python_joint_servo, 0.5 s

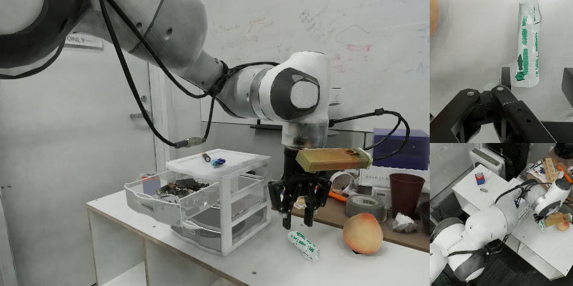R joints -15 60 0 -54 0 111 -72, 744 -194 54, -6 2 -100, -84 54 6, 50. Camera 230 -414 339, 74 64 -19, 65 -76 -4
arm.servo_j([-0.255, 1.049, -0.004, -0.950, 0.003, 1.944, -1.265])
arm.gripper.move(0.050)

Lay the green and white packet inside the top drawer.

arm.servo_j([-0.258, 1.048, 0.000, -0.971, 0.003, 1.991, -1.286])
